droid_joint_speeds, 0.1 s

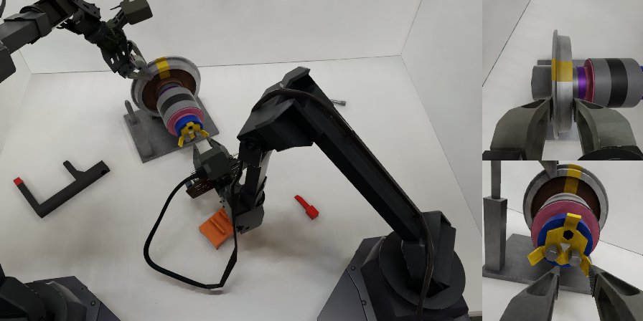R joints 56 49 38 38 -87 -14, 352 19 98, 95 32 0, 32 -93 19, 25. L joints -7 31 -12 -31 61 77, 516 125 182, 14 -47 -87, -95 -30 1, 23. Camera -119 -3 715, 56 -8 -83, -15 -99 -1

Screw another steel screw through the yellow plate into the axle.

[-0.01, 0.01, 0.01, -0.01, 0.00, -1.99, 0.62, 0.00, 0.00, 0.00, 0.00, 0.00, 0.00, 0.99]
